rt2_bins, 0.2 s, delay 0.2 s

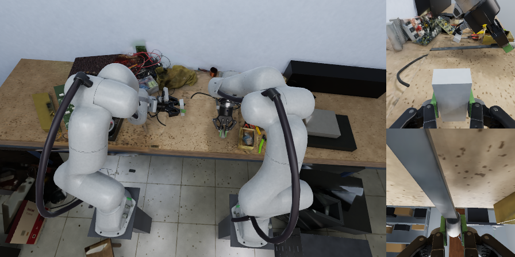R 396 -191 55, -67 3 -74, 2 -100 -5, 23. L 536 43 91, 17 -93 -32, -98 -19 3, 42. Camera -175 -32 1109, 49 1 -87, 6 -100 2

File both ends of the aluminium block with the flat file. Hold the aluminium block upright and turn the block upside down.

0 128 128 124 127 128 127 255 128 128 124 128 127 129 249
